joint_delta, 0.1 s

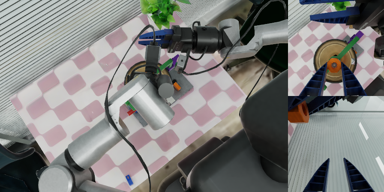R joints -43 -60 65 -100 125 29 3, 472 -23 320, 54 83 9, -6 -7 100, 33. L joints -69 54 -51 -129 62 82 45, 371 27 277, 39 -34 -86, -66 -75 0, 30. Camera 153 208 1120, 20 -15 -97, -59 -81 0

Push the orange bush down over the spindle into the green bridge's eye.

R500500500500500500500501 L505498495504493495502470
